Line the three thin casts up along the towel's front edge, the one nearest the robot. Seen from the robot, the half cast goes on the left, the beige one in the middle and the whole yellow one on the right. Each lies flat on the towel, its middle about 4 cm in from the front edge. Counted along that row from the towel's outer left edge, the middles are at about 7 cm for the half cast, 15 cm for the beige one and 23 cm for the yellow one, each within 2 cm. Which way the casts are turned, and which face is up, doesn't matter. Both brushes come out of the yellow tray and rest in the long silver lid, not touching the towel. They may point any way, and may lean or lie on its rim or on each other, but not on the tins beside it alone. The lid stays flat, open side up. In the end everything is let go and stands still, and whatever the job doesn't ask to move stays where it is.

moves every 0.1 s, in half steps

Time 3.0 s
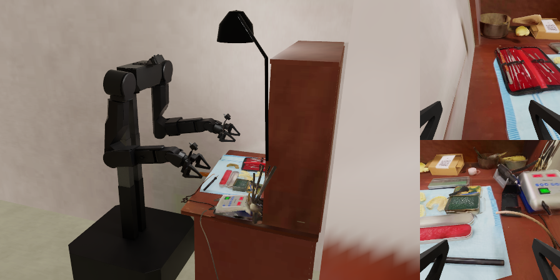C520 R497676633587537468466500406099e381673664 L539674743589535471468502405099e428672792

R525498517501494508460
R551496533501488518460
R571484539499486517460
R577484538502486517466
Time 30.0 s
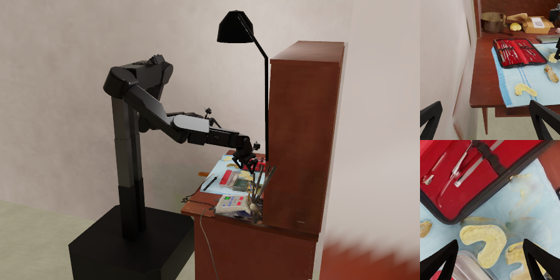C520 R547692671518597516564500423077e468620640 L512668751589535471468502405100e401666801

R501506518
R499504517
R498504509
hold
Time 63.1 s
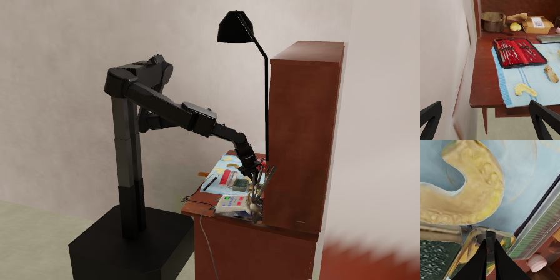C520 R555695640535593493591468524009e477606649 L512668751589535471468502405099e401666801

R510474497
R514460496
R520444498
R522430497
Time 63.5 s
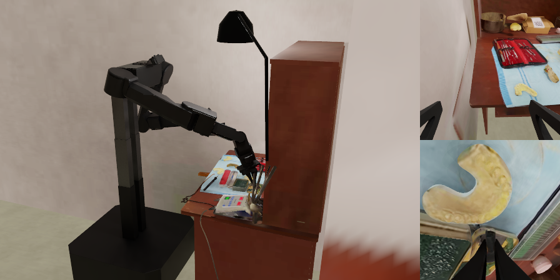C520 R553695641531595493593472524009e477605648 L512668751589535471468502405099e401666801

R528412494499498492492
R532402495500498490492
R501426508500510500492
R471454520500520510492
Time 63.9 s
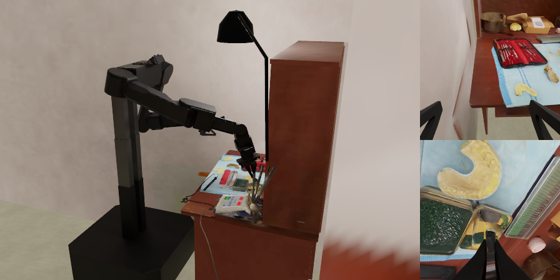C520 R550685639527596488595476518008e475600639 L512668751589535471468502405099e401666801

R458470530503522512492
R452478528503524512492
R445490528504524514492
R445492525504526514492
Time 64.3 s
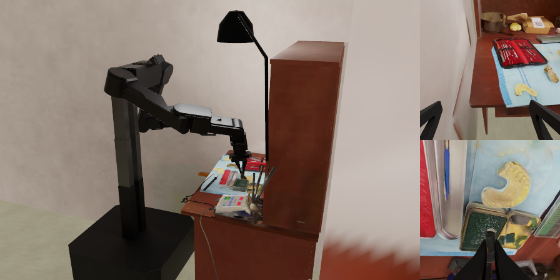C520 R537684644511598484599489500009e470606632 L512668751589535471468502405099e401666801

R449488523504526514492
R450488521504526514492
R475488509502516507492
R486504504500510503492
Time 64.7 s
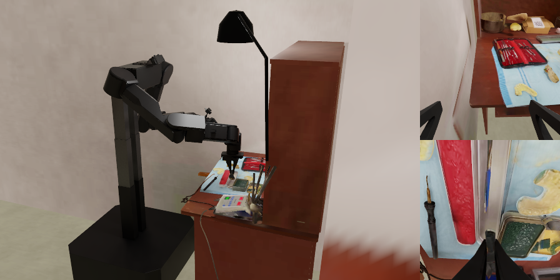C520 R527686648498599485599499485008e464615628 L512668751589535471468502405099e401666801

R490506503498512503492
R491506508502508501492
R502512501
R514508496e512482504
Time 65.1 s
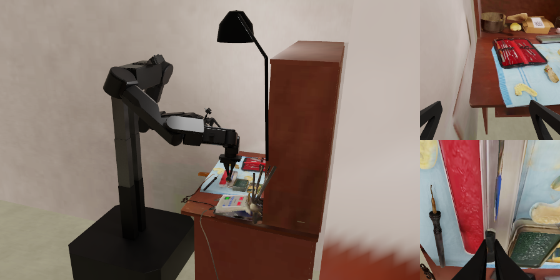C520 R524690649496599486598502481008e462618628 L512668751589535471468502405099e401666801

R515506491e517478508
R512504484493502499492
R521494486495504496492
R518494486494502498492
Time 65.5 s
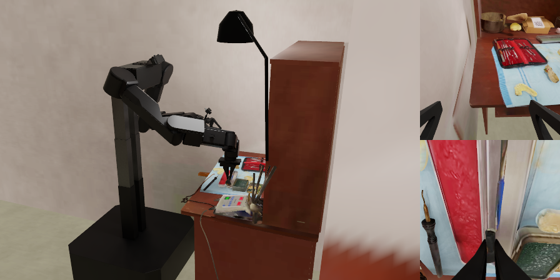C520 R523694649496599487598502481008e463618629 L512668751589535471468502405099e401666801

R518496494
R520498498
R517500498
R515496497
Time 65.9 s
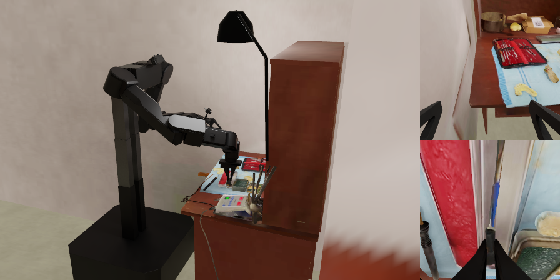C520 R524695649496599486598501481008e464618630 L512668751589535471468502405099e401666801

R514494496
R511492496
R511492496497502500514
R511494496498502499509
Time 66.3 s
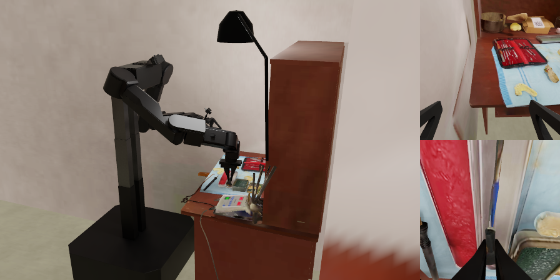C520 R524696649496599486598501481013e464617631 L512668751589535471468502405099e401666801

R512492494497502498507
R512488497
R511488499
R510490500
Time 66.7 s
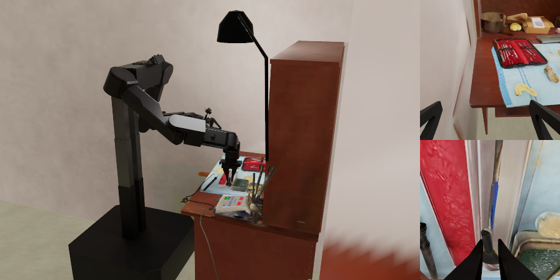C520 R524696649496599486598501480017e465617631 L512668751589535471468502405099e401666801

R508492499
R507494498
R507492495
R507494498
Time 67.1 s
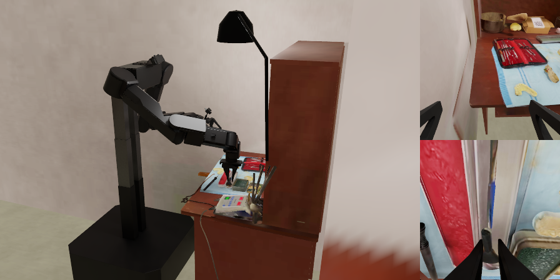C520 R525695648496599485598501480017e465617631 L512668751589535471468502405099e401666801

R504496498
hold
hold
hold
R502482501
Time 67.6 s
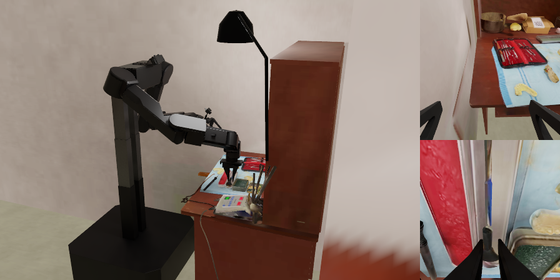C520 R525695648496599484598501480017e465616631 L512668751589535471468502405099e401666801

R503464500
R506438502
R507420501
R520446501510510490500
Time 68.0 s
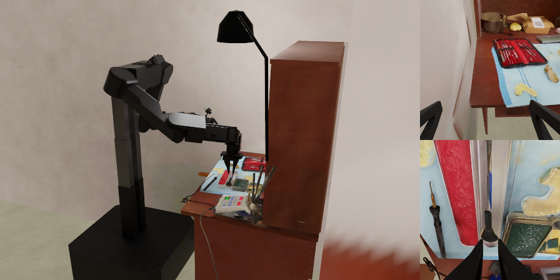C520 R526685649496599485598501478017e465614629 L512668751589535471468502405099e401666801

R532480505517522488500
R531502509519528489500e503494500
R531506506519530489500e503496500
R529502508519526489500
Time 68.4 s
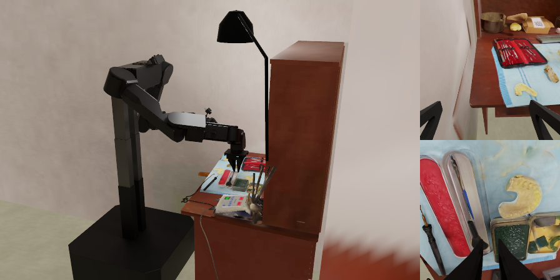C520 R533684651503600497592496461017e465613628 L512668751589535471468502405099e401666801

R531500509520528491500
R532502515523528490540
R531506519523528490540
R529506518523528490540
